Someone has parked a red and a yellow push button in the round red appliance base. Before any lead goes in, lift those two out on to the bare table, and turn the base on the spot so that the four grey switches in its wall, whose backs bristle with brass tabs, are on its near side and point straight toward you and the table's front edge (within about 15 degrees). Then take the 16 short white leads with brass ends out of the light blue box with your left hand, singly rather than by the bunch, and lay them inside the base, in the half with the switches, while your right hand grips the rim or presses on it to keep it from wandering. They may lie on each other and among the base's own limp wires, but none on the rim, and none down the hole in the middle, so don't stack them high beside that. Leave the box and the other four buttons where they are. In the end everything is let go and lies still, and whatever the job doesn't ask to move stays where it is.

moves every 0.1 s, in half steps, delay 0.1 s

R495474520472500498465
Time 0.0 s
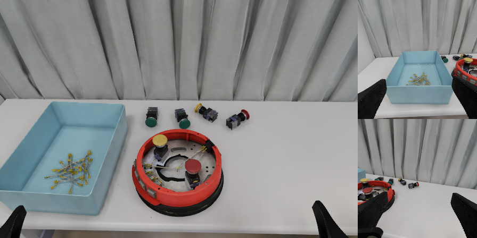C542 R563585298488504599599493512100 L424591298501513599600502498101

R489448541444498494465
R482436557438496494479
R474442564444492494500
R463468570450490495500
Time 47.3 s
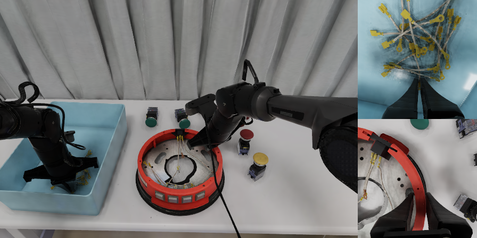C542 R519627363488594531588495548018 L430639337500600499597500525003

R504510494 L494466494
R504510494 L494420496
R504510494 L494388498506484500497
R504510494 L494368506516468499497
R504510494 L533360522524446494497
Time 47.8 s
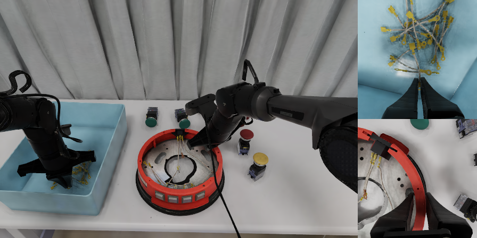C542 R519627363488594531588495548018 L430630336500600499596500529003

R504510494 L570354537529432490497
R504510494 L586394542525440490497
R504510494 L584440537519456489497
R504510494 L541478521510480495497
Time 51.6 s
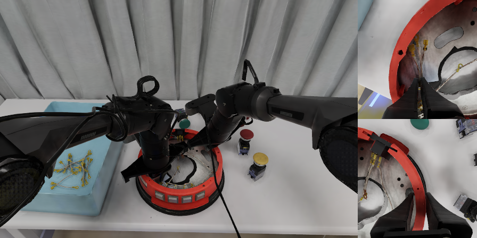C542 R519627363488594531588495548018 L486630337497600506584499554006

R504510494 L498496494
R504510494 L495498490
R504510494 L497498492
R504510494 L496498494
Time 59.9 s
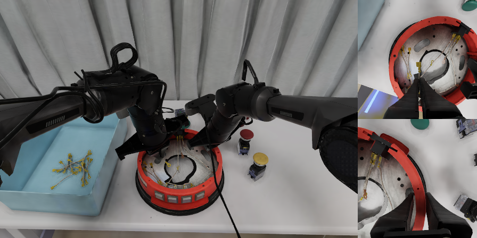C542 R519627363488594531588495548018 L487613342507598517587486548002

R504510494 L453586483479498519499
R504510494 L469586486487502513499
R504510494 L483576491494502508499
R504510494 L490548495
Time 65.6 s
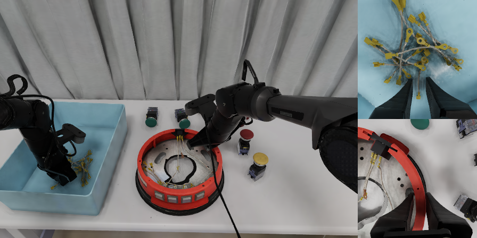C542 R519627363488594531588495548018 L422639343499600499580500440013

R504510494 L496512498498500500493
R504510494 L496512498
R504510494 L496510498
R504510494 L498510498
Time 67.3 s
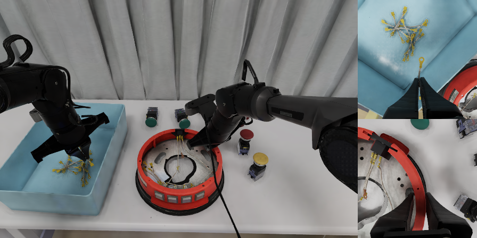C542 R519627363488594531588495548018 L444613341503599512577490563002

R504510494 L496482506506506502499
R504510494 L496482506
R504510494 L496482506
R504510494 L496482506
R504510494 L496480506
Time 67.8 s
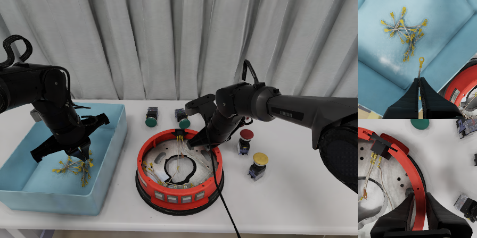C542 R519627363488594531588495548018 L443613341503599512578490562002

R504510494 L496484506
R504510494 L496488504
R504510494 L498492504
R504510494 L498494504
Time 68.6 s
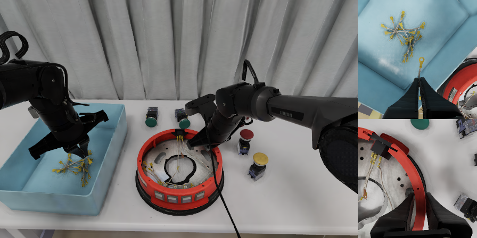C542 R519627363488594531588495548018 L443611342502599515579489561002

R504510494
R504510494 L568490496500506498499
R504510494 L637482493504514498499
R504510494 L681492492504518496499
R504510494 L691512488502518498499
R504510494 L673530489502516500499
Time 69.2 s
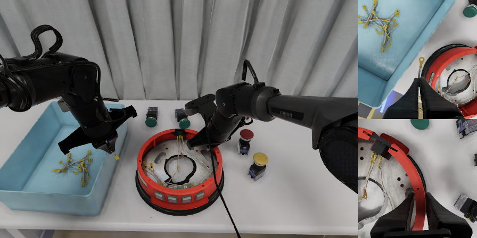C542 R519627363488594531588495548017 L468607342506598518584485552002

R504510494 L661536490504514500499
R504510494 L593544486496506504499
R504510494 L531546482490500507499
R504510494 L479566481481496515499
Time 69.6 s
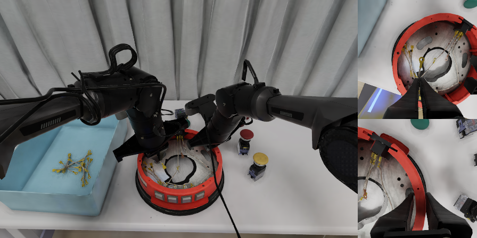C542 R519627363488594531588495548017 L487614339505598517588487546002

R504510494 L457584481475496518499
R504510494 L465586486481498513499
R504510494 L479578491490500507499
R504510494 L493550492
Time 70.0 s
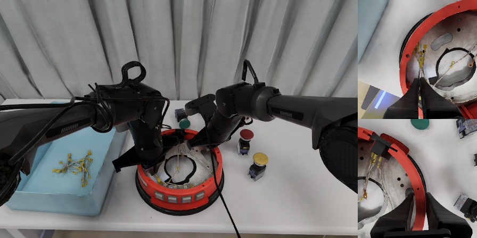C542 R519627363488594531588495548017 L482624338499600509587497549002

R504510494 L498526496
R504510494 L498510496
R504510494 L500502500
R504510494
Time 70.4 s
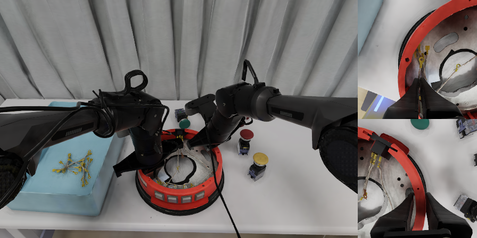C542 R519627363488594531588495548018 L483627339499600509588496548002

R504510494
R504510494 L496504494498500502514
R504510494 L496506494498500502508
R504510494 L496506494
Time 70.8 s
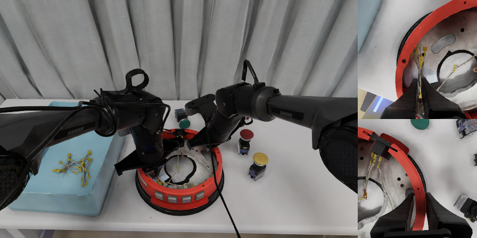C542 R519627363488594531588495548017 L483626339499600509588496548008

R504510494 L496506494
R504510494 L496506494
R504510494 L496504496
R504510494 L498504496
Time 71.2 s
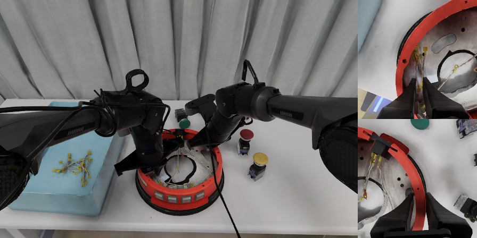C542 R519627363488594531588495548017 L483627339499600509588496548009

R504510494 L508440503515500491500
R504510494 L515376509529500480500
R504510494 L438382526521486485500
R504510494 L363416543506474494500
R504510494 L325458547496468500500
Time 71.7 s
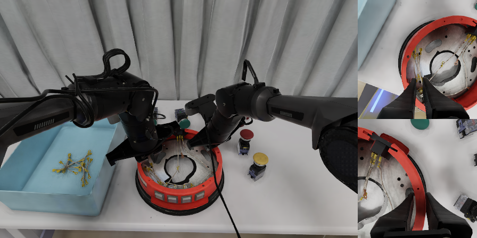C542 R519627363488594531588495548017 L479613341504598518585487551009

R504510494 L329474541496468500500
R504510494 L353486537500472500500
R504510494 L363498539500474500500
R504510494 L367518540498474502508
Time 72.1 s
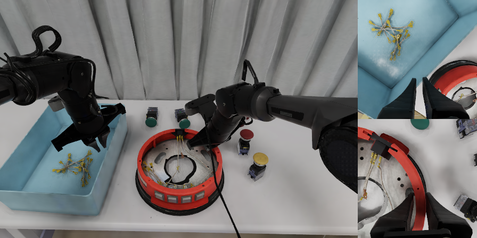C542 R519627363488594531588495548017 L449610348499599514574491566009

R504510494 L367532542496472504508
R504510494 L367544544496472506500
R504510494 L367548550496472506500
R504510494 L381548546496476506500
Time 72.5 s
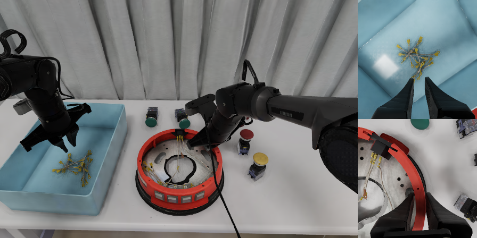C542 R519627363488594531588495548017 L424617353494600508561498579017

R504510494 L397546542494478506500
R504510494 L446556527492494503500
R504510494 L487566513492506499500
R504510494 L510562507498510498500
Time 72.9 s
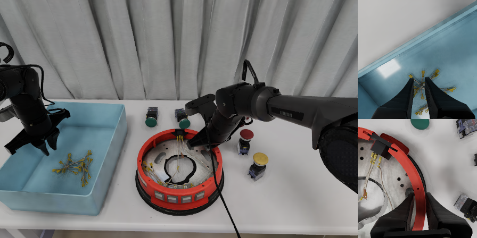C542 R519627363488594531588495548017 L412627356491600502554503584017

R504510494 L513552509502506498500
R504510494 L511530509506502498500
R504510494 L509512509
R504510494 L507500508
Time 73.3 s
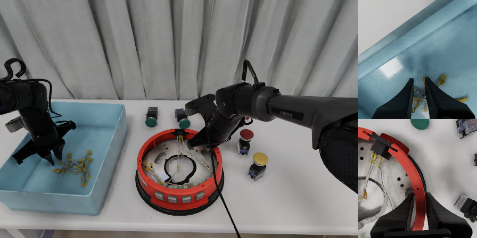C542 R519627363488594531588495548017 L413635356492600501557504582017

R504510494 L507496510
R504510494 L505496508
R504510494 L505494508
R504510494 L506496506
R504510494 L504496506
R504510494 L504496504
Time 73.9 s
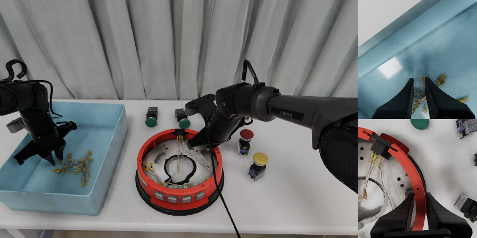C542 R519627363488594531588495548017 L413635357492600501557504582017

R504510494 L502496504
R504510494 L502496502
R504510494 L500496502
R504510494 L500496502
R504510494 L506502506500498500500
R504510494 L511506513500494500500
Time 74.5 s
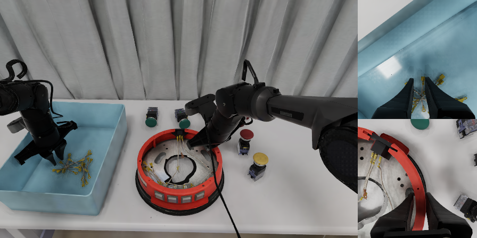C542 R519627363488594531588495548017 L413635357492600502557503582017

R504510494 L507514508
R504510494 L502524502
R504510494 L496530498
R504510494 L496534496
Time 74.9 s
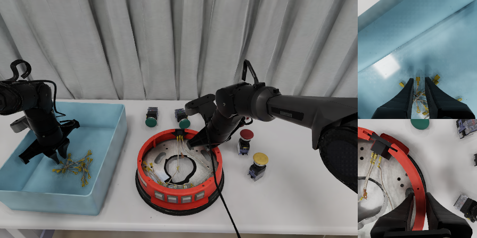C542 R519627363488594531588495548017 L415636359492600503555502584017

R504510494 L497530492
R504510494 L497526492
R504510494 L497518492
R504510494 L497514492
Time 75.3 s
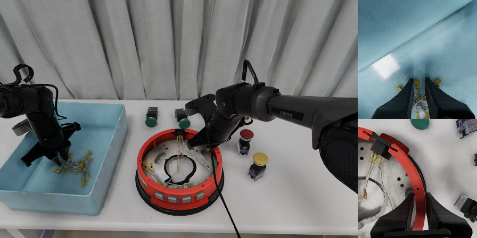C542 R519627363488594531588495548017 L415639359492600503555502584017

R504510494 L497514492
R504510494 L497512492
R504510494 L497514492496500502483
R504510494 L496512494498500502483
R504510494 L497512492496500502494
R504510494 L497512490496500502494
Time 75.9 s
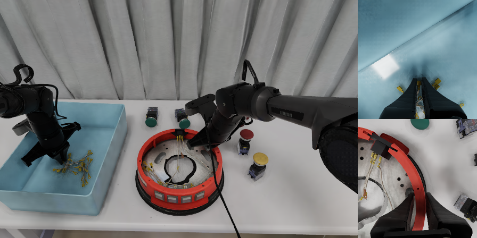C542 R519627363488594531588495548017 L415639359492600504555501584006

R504510494 L497512492496500502494
R504510494 L497464492
R504510494 L496416494
R504510494 L496380498504510498494
R504510494 L498354506516522495494
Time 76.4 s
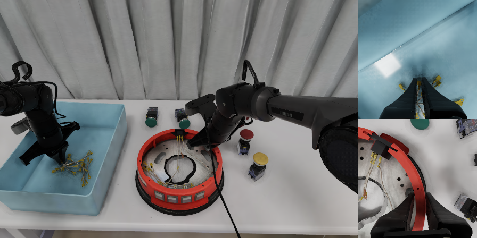C542 R519627363488594531588495548017 L415632358492600501555503584006

R504510494 L556368474516534493494
R504510494 L612390439513540491494
R504510494 L646430415509540491494
R504510494 L656460412511540491494
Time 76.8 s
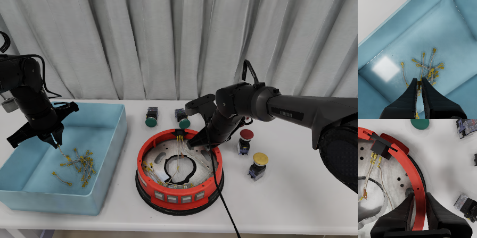C542 R519627363488594531588495548017 L424615353496599510568495573006

R504510494 L616476435510530493494
R504510494 L583480461512522493494
R504510494 L537486490508508495494
R504510494 L506494506504500498494
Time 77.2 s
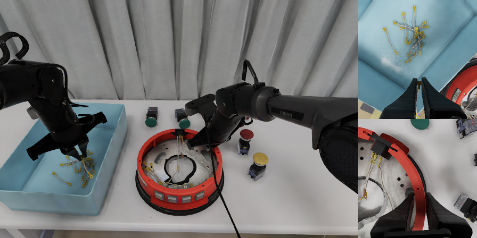C542 R519627363488594531588495548017 L443611341502599514579490560006

R504510494 L495496512
R504510494 L497496512
R504510494 L497496512
R504510494 L499498512
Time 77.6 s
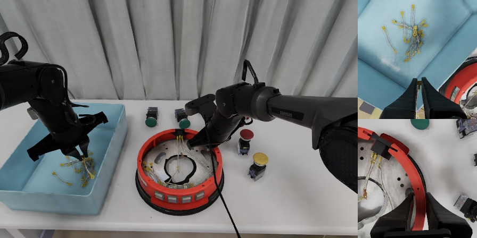C542 R519627363488594531588495548017 L443611341502599514579490561006

R504510494 L499498512
R504510494 L499496512
R504510494 L499498510
R504510494 L500500506
R504510494
R504510494
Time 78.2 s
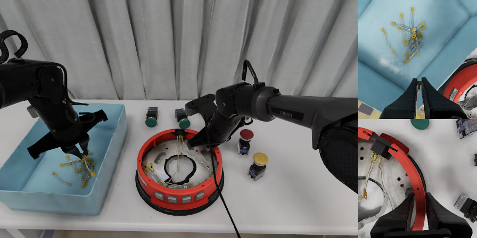C542 R519627363488594531588495548017 L443611342502599514579490561006

R504510494
R504510494
R504510494 L563492512504516500494
R504510494 L627484524510532501494
R504510494 L671488529512542503494
R504510494 L679500527512542503494
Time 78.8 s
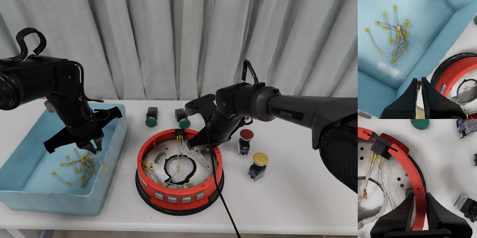C542 R519627363488594531588495548017 L459609346505598518586487549006

R504510494 L661512524512538505494
R504510494 L647518523514534507494
R504510494 L576528505499518510494
R504510494 L513532489485504513494
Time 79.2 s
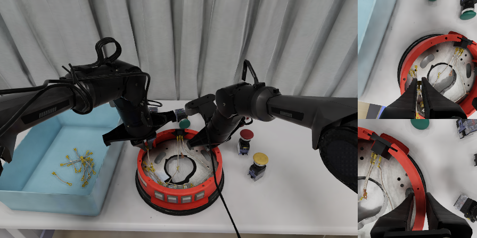C542 R519627363488594531588495548017 L484615350506598521594488530006

R504510494 L469548480479498515494
R504510494 L459562481481496515494
R504510494 L473558488492500507494
R504510494 L487552491498502504494
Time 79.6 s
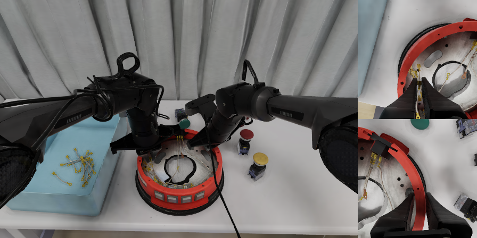C542 R519627363488594531588495548017 L479625347499599510594498533006

R504510494 L494528496
R504510494 L496508498
R504510494 L494496498
R504510494 L496488500
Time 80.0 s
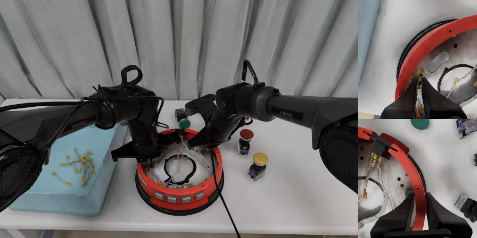C542 R519627363488594531588495548017 L480628348500599511595496532006

R504510494 L496488500
R504510494 L496486500
R504510494 L494484498502500502514
R504510494 L494484498502500500506
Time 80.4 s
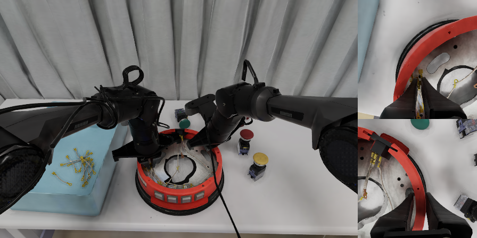C542 R519627363488594531588495548017 L480629348500599511595497532009

R504510494 L494484498
R506510494 L488488497
R506508496 L492488495
R506510494 L494492496
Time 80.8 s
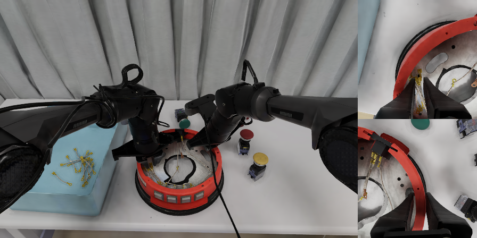C542 R519627363488594531588495548017 L480628348500599512595496532012

R506510494 L496498498
R506510494 L508436505517500491500
R506510494 L517370511535500480500
R506510494 L438382504519476485500
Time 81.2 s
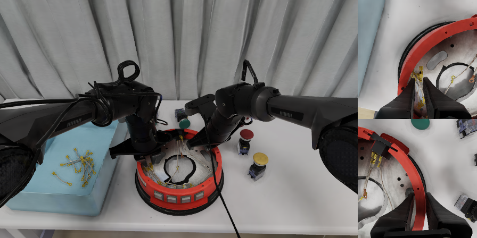C542 R519627363488594531588495548017 L479623348501599515594494532012

R506510494 L358426497497454492500
R506510494 L318478490484442497500
R506510494 L327502485484442497500
R506510494 L354516489490446497500
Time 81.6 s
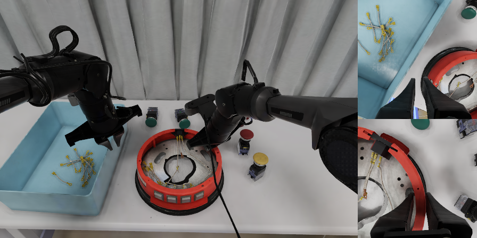C542 R519627363488594531588495548017 L452609347499599516582492557012

R506510494 L368528492488450499500
R506510494 L374548494484450503510
R506510494 L372562494480448505510
R506510494 L388576493480452505506
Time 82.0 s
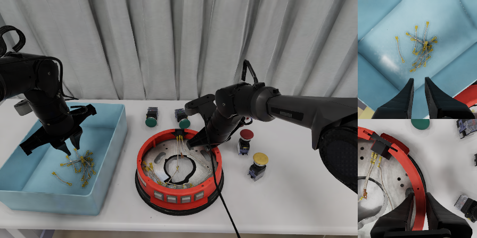C542 R519627363488594531588495548017 L432611345495599510565495576019

R506510494 L402586492482458507500
R506510494 L450596495490484503500
R506510494 L492604499498506500500
R506510494 L516596505500512498500
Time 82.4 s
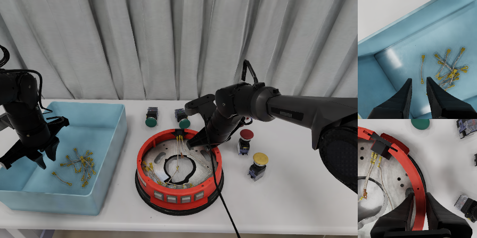C542 R519627363488594531588495548017 L417624343491600502550503587022

R506510494 L520584505500510498500
R506510494 L518556505
R506510494 L514536503
R506510494 L510524503
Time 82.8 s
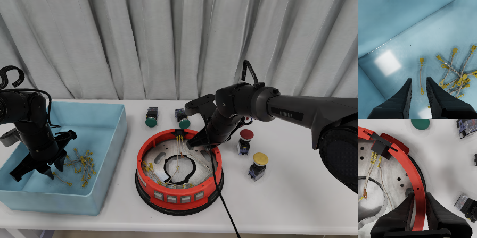C542 R519627363488594531588495548017 L419632344491600503553502585022

R506510494 L510520501
R506510494 L508516501
R506510494 L506510500
R506510494 L502504500
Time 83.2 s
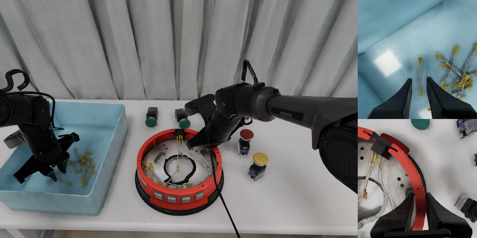C542 R519627363488594531588495548017 L420634344491600502554503584022

R506510494
R506510494
R506510494
R506510494 L498510500
R506510494 L494520498500502500500
R506510494 L496530498
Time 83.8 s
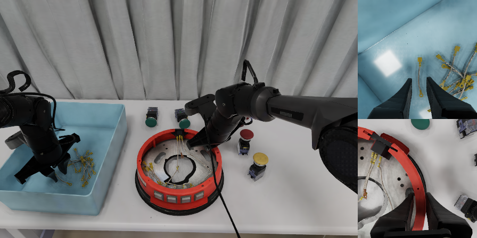C542 R519627363488594531588495548017 L420635344492600502554503584022

R506510494 L496534498
R506510494 L498526498
R506510494 L498516498
R506510494 L498514498
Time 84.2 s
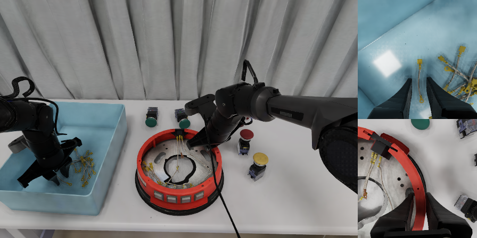C542 R519627363488594531588495548017 L420638344492600502554503584022

R506510494 L498514498
R506510494 L496512498
R506510494 L496512498
R506510494 L496512498500500500478
R506510494 L498512498500500500478
R506510494 L497512492496500500491
R506510494 L497512490
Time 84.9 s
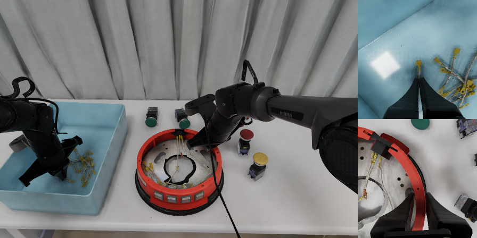C542 R519627363488594531588495548017 L420639345492600505555500584002

R506510494 L497512490
R506510494 L499510490
R506510494 L499446492
R506510494 L498382494
R506510494 L512334497504522494499
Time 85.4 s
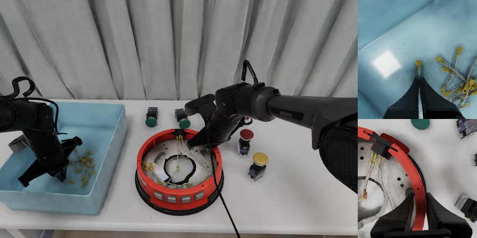C542 R519627363488594531588495548017 L420635343491600500555505583002

R506510494 L530300508521544487499
R506510494 L596360500525552484499
R506510494 L655426492523548485499
R506508496 L647466491517534489499
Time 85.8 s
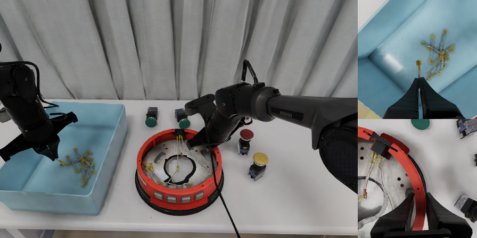C542 R519627363488594531588495548017 L430613342498600509573495568002

R506508496 L612474497515524491499
R506510494 L548472507512508493499
R506510494 L509476513510498495499
R506510494 L499478512508496497499
